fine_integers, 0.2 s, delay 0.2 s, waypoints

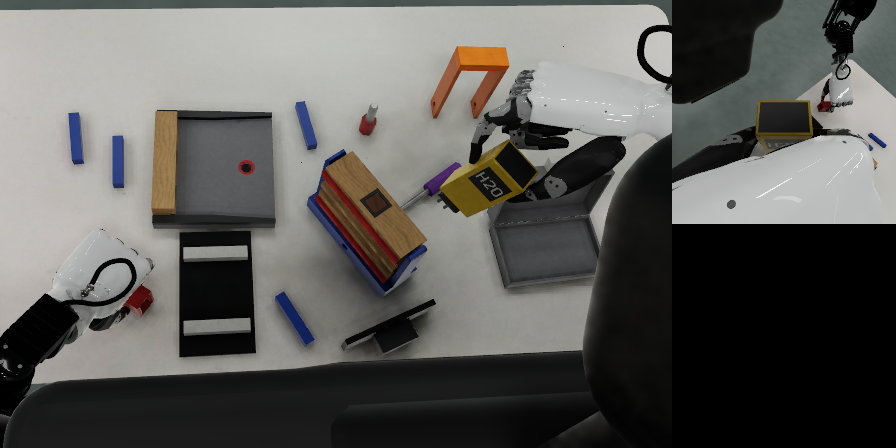R 277 -56 354, -45 66 -61, 67 70 27, 38, tips -36 115 223, -30 170 204, -40 120 159, -60 125 150, -80 130 142. L 273 299 26, 3 -27 -96, 88 -45 16, 28, tips 36 122 223, 32 167 207, 41 123 159, 61 128 151, 82 134 144. Camera 5 181 879, 39 -16 -91, -6 -99 14
27657,-5607,35449,-7217,-22052,-7025,3842,-3591,11478,22310,-2969,16996,20449,-3955,12000,15862,-6007,12512,15015,-8027,12995,14219,27320,29908,2606,24779,14815,-1611,2764,3610,12210,22276,3159,16697,20743,4089,12256,15899,6125,12767,15085,8163,13441,14440

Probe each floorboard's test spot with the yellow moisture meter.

27625,-5629,35437,-7175,-22059,-7018,0,-3591,11475,22311,-2971,16989,20450,-3953,12000,15860,-6007,12512,15015,-8024,12994,14214,27011,29817,1841,24805,14861,-1760,0,3608,12158,22292,3159,16699,20743,4089,12256,15899,6125,12767,15085,8163,13441,14440
